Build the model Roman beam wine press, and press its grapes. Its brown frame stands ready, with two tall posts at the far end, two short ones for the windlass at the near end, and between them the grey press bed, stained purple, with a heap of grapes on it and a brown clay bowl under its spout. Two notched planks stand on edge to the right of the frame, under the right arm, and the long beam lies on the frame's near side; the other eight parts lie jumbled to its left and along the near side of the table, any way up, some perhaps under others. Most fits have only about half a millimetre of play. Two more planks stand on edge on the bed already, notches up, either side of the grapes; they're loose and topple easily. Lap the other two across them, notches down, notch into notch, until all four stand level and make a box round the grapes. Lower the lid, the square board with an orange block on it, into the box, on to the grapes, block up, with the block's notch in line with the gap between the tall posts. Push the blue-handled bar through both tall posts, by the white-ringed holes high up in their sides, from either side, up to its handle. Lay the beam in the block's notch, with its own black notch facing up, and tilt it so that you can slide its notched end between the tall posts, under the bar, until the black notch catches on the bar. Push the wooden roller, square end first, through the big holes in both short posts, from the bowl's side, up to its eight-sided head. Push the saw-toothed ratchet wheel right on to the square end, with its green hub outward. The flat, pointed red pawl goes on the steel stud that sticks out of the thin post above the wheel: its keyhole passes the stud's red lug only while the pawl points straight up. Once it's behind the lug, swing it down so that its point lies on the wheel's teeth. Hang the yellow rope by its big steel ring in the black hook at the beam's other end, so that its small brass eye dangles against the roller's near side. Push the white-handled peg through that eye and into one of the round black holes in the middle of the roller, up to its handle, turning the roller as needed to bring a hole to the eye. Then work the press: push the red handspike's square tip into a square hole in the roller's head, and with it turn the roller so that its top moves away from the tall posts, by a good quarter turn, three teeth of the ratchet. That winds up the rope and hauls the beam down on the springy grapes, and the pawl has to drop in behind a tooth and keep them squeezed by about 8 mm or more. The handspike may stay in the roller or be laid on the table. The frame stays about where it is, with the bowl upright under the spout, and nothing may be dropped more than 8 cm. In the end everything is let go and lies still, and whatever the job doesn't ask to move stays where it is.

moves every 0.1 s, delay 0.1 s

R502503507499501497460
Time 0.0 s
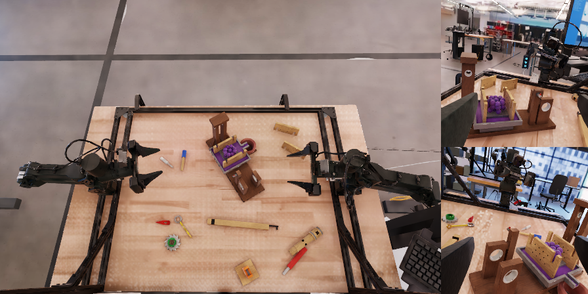C565 R552712332400506502501482598080 L448704338597492523522486404080

R505506514497502494460
R508509521496504490470
R508510523496504489490
R509511526495505488500
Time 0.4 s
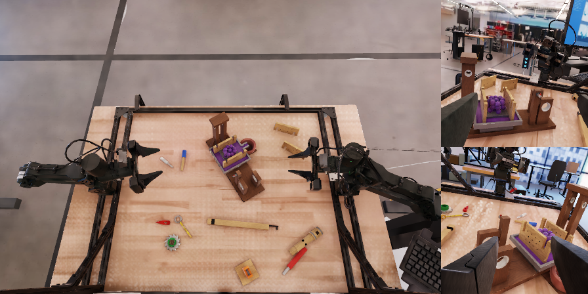C565 R555715340402518507505486599039 L448704338597492523522486404080

R511512529495505487500
R512513533494506485500
R513514535494506483500
R513516537493506483500
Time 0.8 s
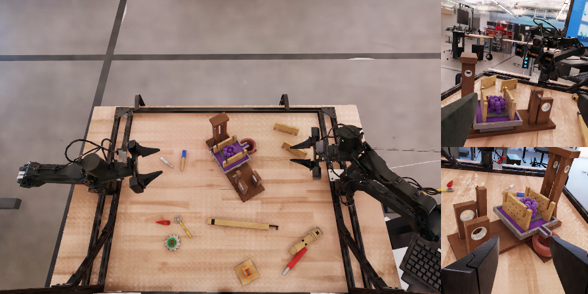C565 R560721352409538513511493599039 L448704338597492523522486404080

R514516539493507482500
R515516540493507481500
R516518542492507480500
R517519546492509479500
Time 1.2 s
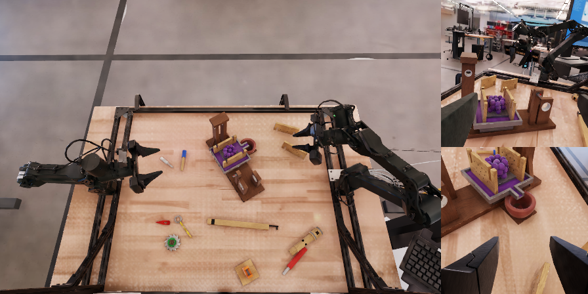C565 R566728368424563514519501598039 L448704338597492523522486404080

R517520546492509479500
R516518542493508480500
R515516537493507482500
R511512529495505486500
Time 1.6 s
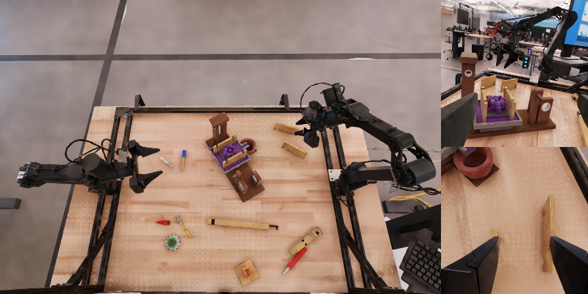C565 R573735385445583514530504595039 L448704338597492523522486404080

R509510522496504489500
R505505512498502495500
R502502504
hold
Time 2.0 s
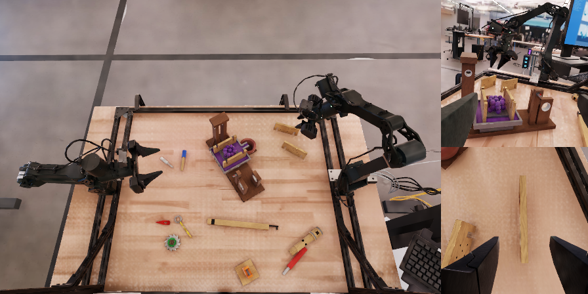C565 R575737390453588513534505594039 L448704338597492523522486404080

hold
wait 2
R496509503500500500493
R491517505500500500493
R488524505500500500495
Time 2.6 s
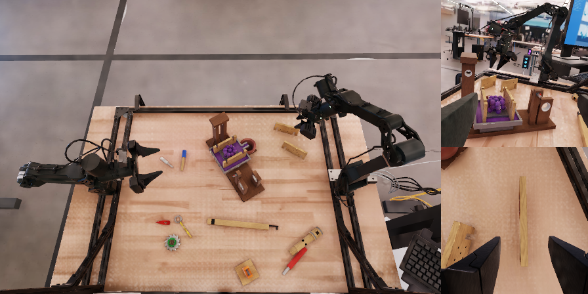C565 R573741391453587512534505594033 L448704338597492523522486404080

R487526506
R489522505
R491516504
R494512501
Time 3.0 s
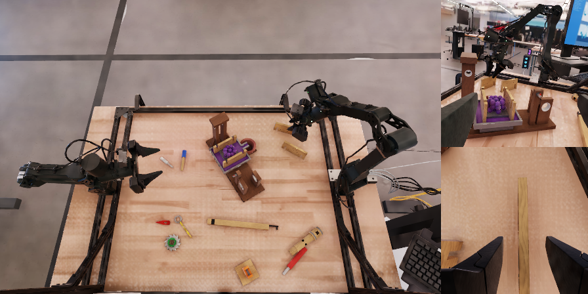C565 R569749393453587513534505594032 L448704338597492523522486404080

R495509501
R498505501
hold
R500500499500500499468
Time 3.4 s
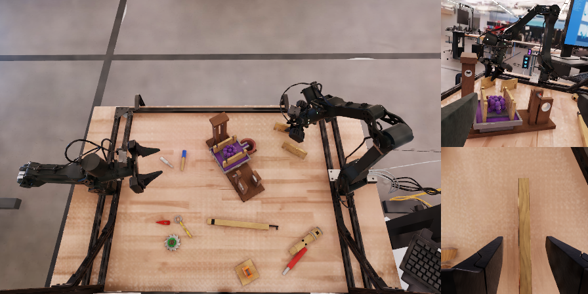C565 R568752393453587513534505594032 L448704338597492523522486404080

R500500500501500499468
R500500500500500500481
R500500499500500500493
R500500500500500500493
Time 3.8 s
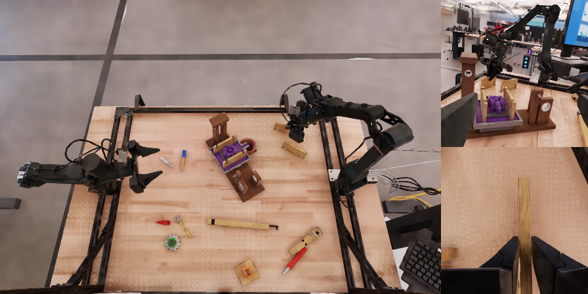C565 R568752393454588513534504594008 L448704338597492523522486404080

R500500500500500500493
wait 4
R500492500
R500483501
R500481500
R500482500
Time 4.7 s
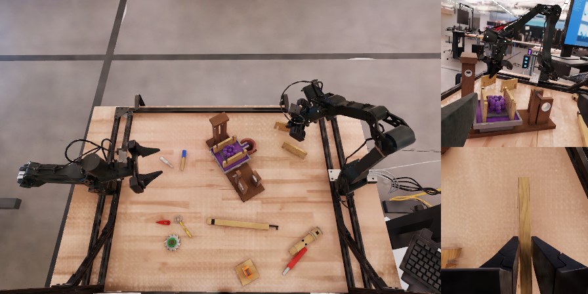C565 R568747393454588513534504594008 L448704338597492523522486404080

R500489500
R500496500
hold
hold
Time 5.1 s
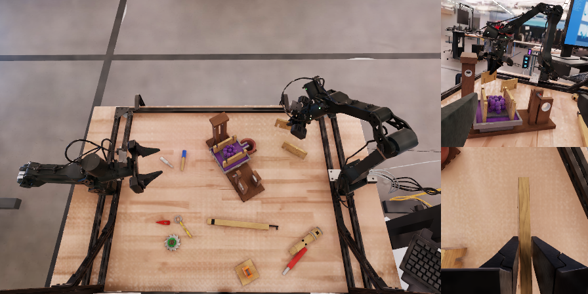C565 R568744393454588513534504594008 L448704338597492523522486404080

R494492494500503500493
R488485486500506500493
R476475479500511500493
R467472474500514500493
R458472472500515500493
